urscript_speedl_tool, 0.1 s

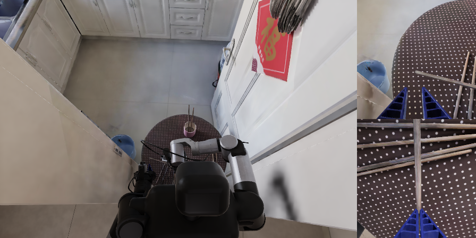R 10 1234 195, 2 99 -10, 31 9 95, 4. L -201 1183 202, -2 58 82, 100 2 1, 21. Camera 1314, -1 92 39, 100 1 0

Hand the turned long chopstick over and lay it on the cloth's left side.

speedl(in_tool([-0.006, 0.059, -0.022, 0.04, -0.09, -0.64]), a=5) # right
rq_move(255) # right
speedl(in_tool([0.008, 0.066, -0.015, -0.19, 0.14, 0.62]), a=5) # left
rq_move(178) # left
